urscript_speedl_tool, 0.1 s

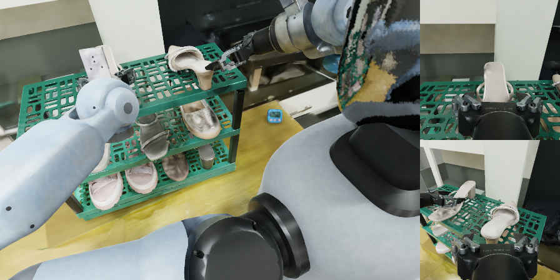R 17 337 557, -67 58 47, 57 -1 82, 87. L -275 395 577, -34 38 86, 93 1 37, 89. Camera 887, 0 75 66, 100 0 0

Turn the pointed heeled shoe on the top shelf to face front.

speedl(in_tool([0.000, 0.003, -0.002, 0.00, 0.00, 0.00]), a=5) # right
rq_move(37) # right
speedl(in_tool([0.082, 0.023, -0.099, -0.24, -0.10, 0.06]), a=5) # left
rq_move(1) # left
